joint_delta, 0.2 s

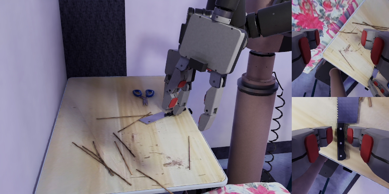R joints -69 116 -162 93 6 -116 -133, 338 -74 20, 15 10 -98, 47 -88 -1, 41. L joints -158 -117 85 -102 43 148 -22, 419 414 253, 28 1 -96, 61 -77 17, 105. Camera 632 1169 659, -13 -90 -41, -99 14 0

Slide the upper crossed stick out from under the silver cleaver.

R500498499497501504495499 L500500500500500500500501
